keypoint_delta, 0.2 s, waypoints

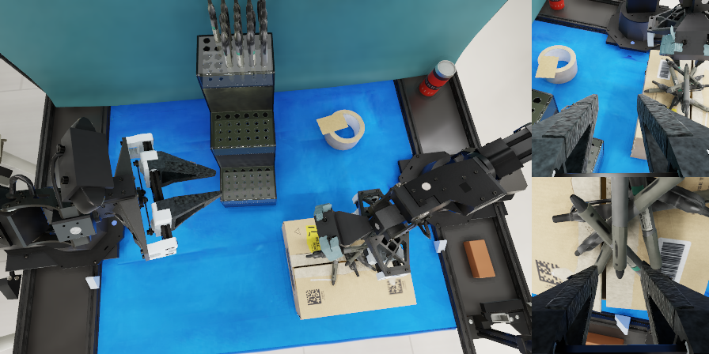R 201 588 37, 2 98 -21, -14 21 97, 30. L -76 379 104, 90 34 29, 32 -6 -95, 26. Camera 779, 0 96 29, 100 0 0

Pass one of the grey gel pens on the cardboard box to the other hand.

R502508499500501499499501508 L500500500502500496500500504
